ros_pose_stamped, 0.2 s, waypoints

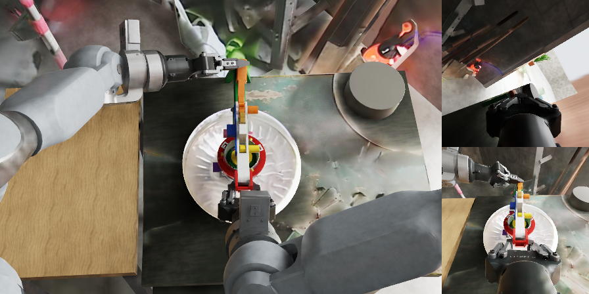R 450 51 70, 72 8 -69, 9 -100 -3, 31. L 696 62 92, 38 -87 -32, -35 -45 82, 0. Camera 92 60 959, 43 4 -90, 8 -100 0
right_pose: {position: {x: 0.4502, y: 0.0507, z: 0.0700}, orientation: {x: -0.918, y: -0.033, z: -0.395, w: 0.031}}
right_gripper: {position: 0.0306}
left_pose: {position: {x: 0.6958, y: 0.0624, z: 0.0921}, orientation: {x: 0.810, y: -0.049, z: 0.263, w: 0.522}}
left_gripper: {position: 0.0000}

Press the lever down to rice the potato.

right_pose: {position: {x: 0.4464, y: 0.0498, z: 0.0740}, orientation: {x: -0.918, y: -0.033, z: -0.395, w: 0.030}}
right_gripper: {position: 0.0399}
left_pose: {position: {x: 0.6922, y: 0.0686, z: 0.1214}, orientation: {x: 0.809, y: -0.048, z: 0.263, w: 0.524}}
